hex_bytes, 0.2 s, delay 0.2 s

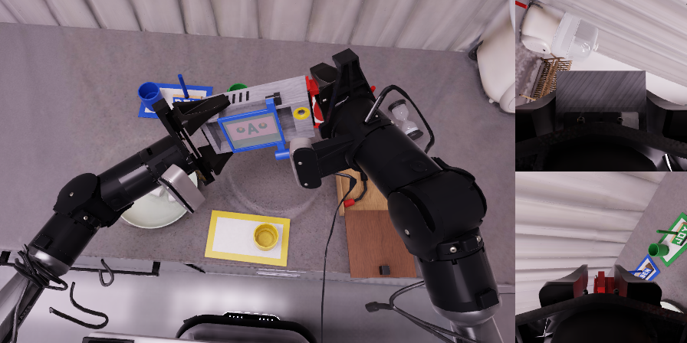R 90 373 267, -33 36 87, 27 92 -28, 33. L -40 429 240, 84 -8 53, -26 -92 28, 70. Camera 762, 1 94 35, 100 -1 0

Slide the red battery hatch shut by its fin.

8008008008087F07F9FFF8018067FF7FA8017F9A9A
